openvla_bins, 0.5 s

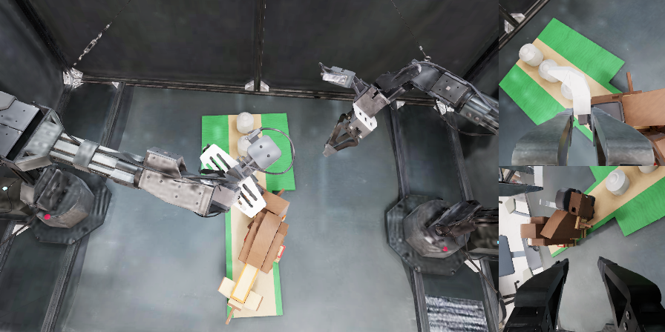R 172 -39 727, -64 59 49, 32 -38 87, 33. L -6 17 722, 29 -14 95, 66 75 -9, 14. Camera 867, 1 -44 -90

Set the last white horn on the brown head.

128 129 128 128 128 128 139 183 117 138 141 138 98 0
